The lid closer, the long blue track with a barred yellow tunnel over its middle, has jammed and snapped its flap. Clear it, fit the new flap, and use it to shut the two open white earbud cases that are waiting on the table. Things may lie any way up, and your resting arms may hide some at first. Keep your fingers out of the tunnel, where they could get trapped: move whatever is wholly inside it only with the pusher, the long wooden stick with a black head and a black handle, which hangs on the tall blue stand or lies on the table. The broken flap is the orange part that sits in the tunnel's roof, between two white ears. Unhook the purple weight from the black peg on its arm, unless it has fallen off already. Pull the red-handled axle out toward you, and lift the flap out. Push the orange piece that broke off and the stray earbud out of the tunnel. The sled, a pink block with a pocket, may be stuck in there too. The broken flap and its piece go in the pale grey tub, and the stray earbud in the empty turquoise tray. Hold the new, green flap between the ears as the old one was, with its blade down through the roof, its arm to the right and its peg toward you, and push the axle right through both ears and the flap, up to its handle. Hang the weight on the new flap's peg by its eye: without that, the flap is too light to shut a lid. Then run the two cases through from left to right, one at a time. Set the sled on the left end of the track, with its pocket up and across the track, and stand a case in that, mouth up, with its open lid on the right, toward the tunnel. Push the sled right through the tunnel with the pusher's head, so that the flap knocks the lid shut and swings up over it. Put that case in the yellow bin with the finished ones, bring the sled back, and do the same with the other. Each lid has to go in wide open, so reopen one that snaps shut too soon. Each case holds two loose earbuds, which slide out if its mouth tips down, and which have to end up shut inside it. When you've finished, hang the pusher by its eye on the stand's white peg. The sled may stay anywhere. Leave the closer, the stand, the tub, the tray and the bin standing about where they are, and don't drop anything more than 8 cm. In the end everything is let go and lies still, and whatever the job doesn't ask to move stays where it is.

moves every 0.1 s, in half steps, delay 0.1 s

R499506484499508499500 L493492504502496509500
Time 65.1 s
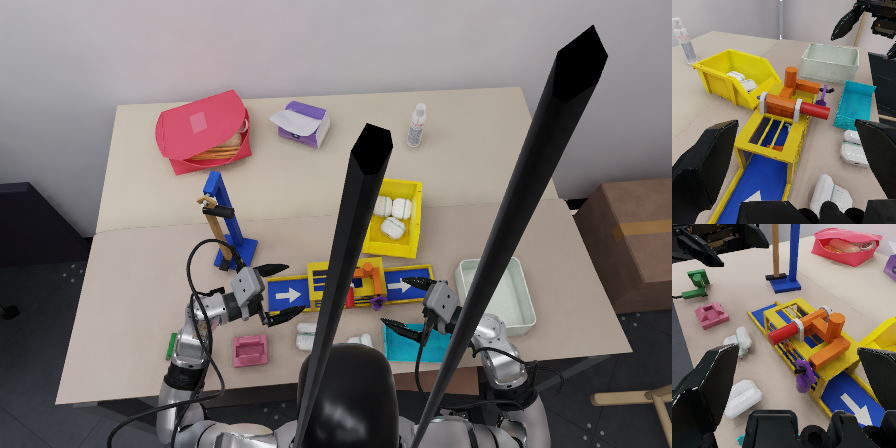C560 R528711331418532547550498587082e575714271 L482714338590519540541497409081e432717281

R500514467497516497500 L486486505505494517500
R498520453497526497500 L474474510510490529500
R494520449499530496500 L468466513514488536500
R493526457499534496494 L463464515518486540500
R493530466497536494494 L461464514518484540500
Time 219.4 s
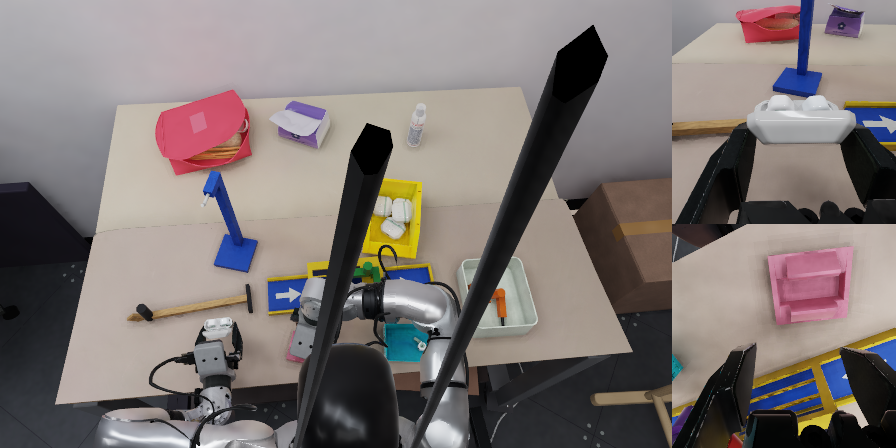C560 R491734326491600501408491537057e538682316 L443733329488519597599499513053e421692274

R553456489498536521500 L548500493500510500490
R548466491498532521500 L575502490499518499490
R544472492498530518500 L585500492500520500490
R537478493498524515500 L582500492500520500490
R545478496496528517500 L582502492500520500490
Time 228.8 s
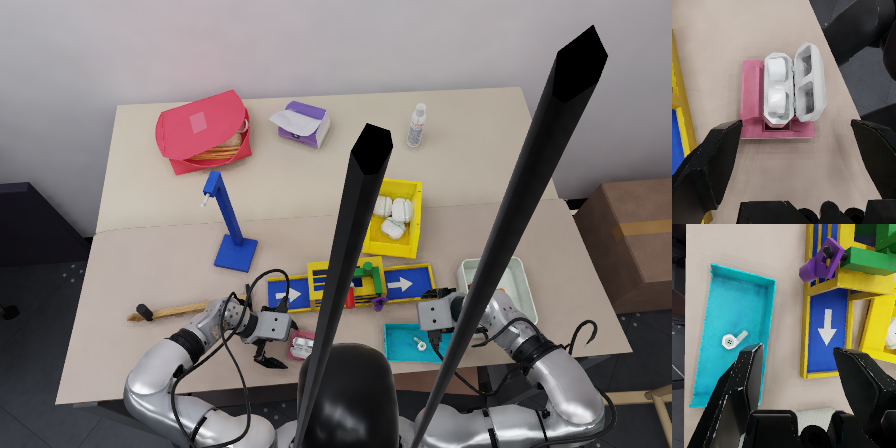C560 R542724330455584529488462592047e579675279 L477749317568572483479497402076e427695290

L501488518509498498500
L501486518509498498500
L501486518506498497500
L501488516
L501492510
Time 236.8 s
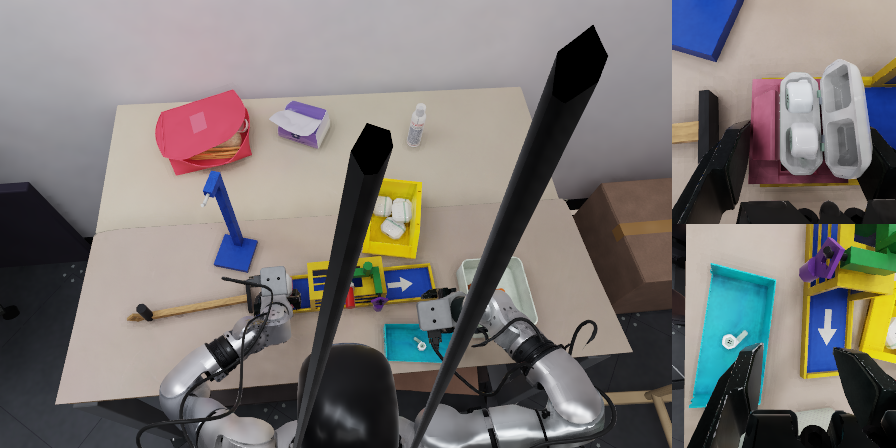C560 R542724330455584529488462592047e579675279 L470750352494572570599499510060e435711293

hold
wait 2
L499504499494500500490
L496506496489500500490
L496514496482500498490
L496520496480498499490
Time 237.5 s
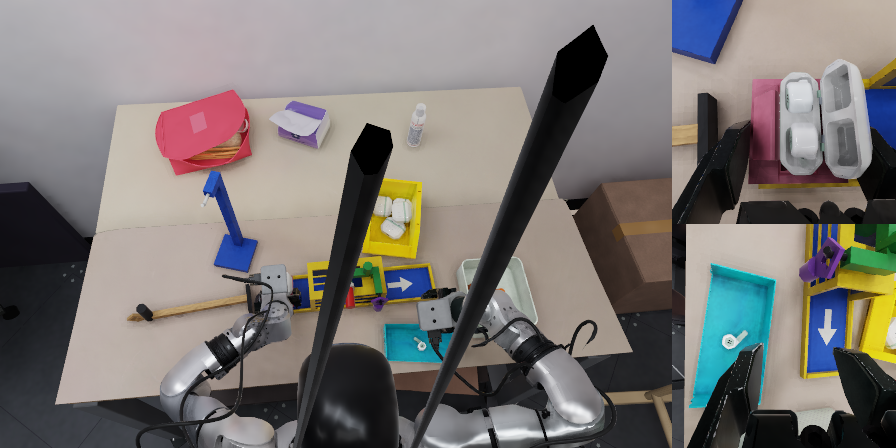C560 R542724330455584529488462592047e579675279 L470750352494573568600499510060e435711293

L496518498486498499490e513516502
L499512499492500500490e513522496
L496504504
L490502507506498503490
L496508501513500502490
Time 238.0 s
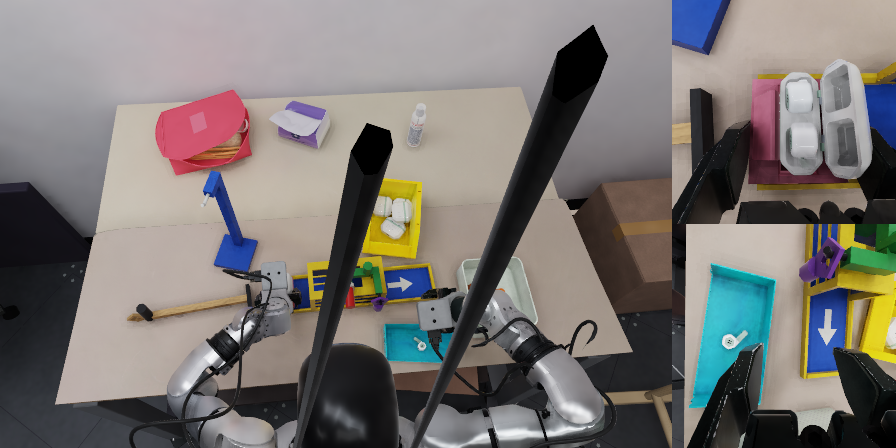C560 R542724330455584529488462592047e579675279 L470752352494578563599499510060e437713294

L499508499517500501490
L503506497517502501490e502524476
L501506499510502502490e505520485
L501504499
L501504499
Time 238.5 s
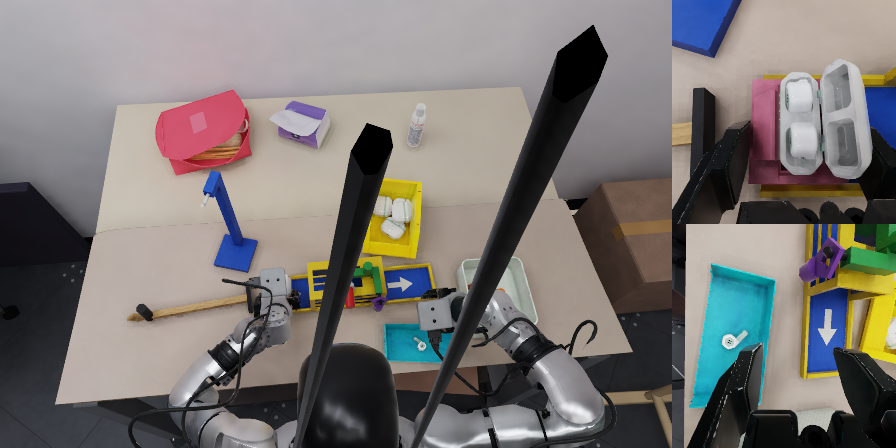C560 R542724330455584529488462592047e579675279 L469753353493571570599499511060e437716290

L503504497
L503504497
L503504497
L503502497
L501502499
L501504499
L500502497
L501502499
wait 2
R500502503500508503500 L500502497499500499519
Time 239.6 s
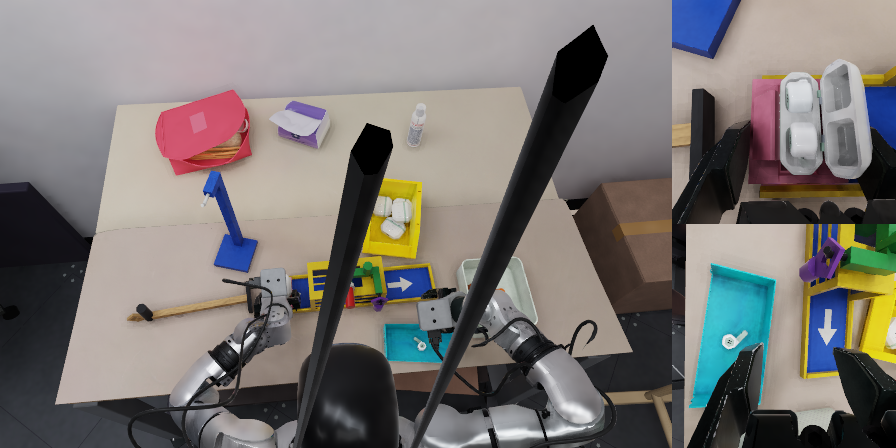C560 R542724330455584529488462592047e579675279 L469753353493571570599499510060e438717290

R500504506498516507500 L501502499499500499519
R500506508498530513500 L499502499499498501514
R500506511496538517500 L496502498
R500508511496542517500 L496478493
R498510513495544518500 L498456489
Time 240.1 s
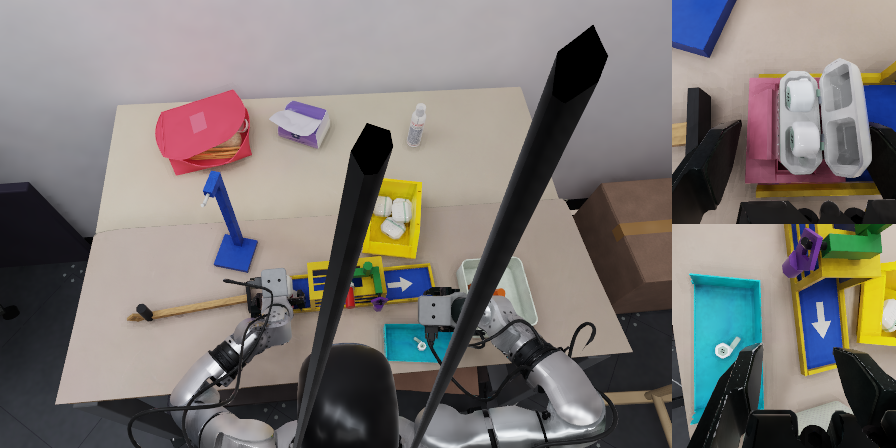C560 R542724332455581537507462592047e579675278 L469753353493571570599499510077e437717290

R501510513495544518500 L504432483504502499500
R502510511495546518500 L504424480508500500500
R502510511495544518500 L497420473520500501500e484498482
R501510510494544517500 L491418470528502504500e480500472
R501508507495530513500 L489442480522500504500
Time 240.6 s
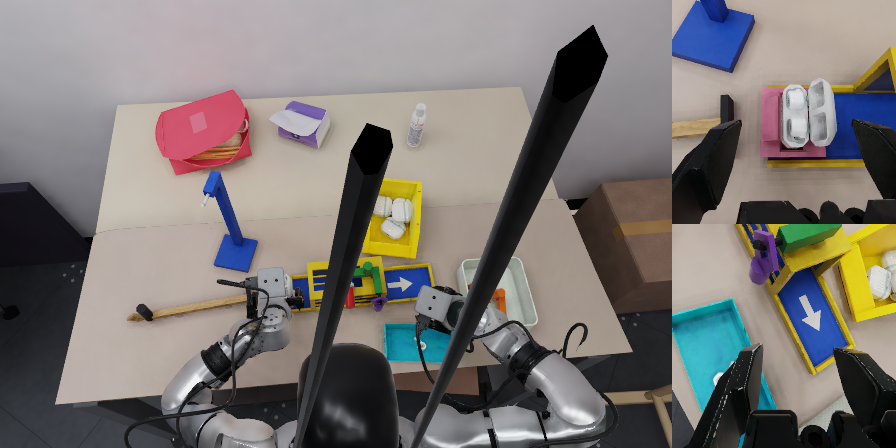C560 R542726335459576551541466584047e579675278 L469740348493567574599499510077e434714289

R498510504495526510500 L462466489513500505500
R498508507497528511500 L438492489503500506500
R498508504497526511500 L433498489500500506500
R498508504495526513500 L437496493498502504500
R498508504497526511500 L429498494497502503500
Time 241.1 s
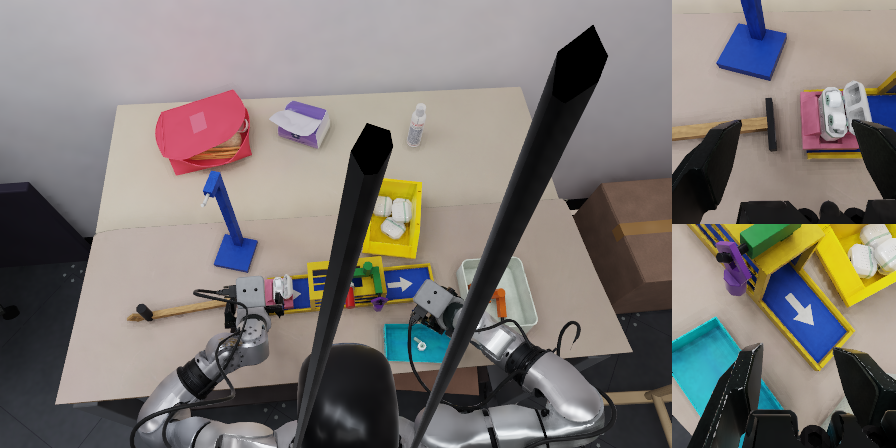C560 R543727337465573558561471574047e579676279 L459735345491562578599503510077e427710281

R497510506495528513500 L420502493495500507500
R498510504495528513500 L418500494494500505500
R497510506495530513500 L417494495495500507500
R497508506497528511500 L412492496495498507500e486466464
R495506507498528513500 L414488498497498506500e493472469
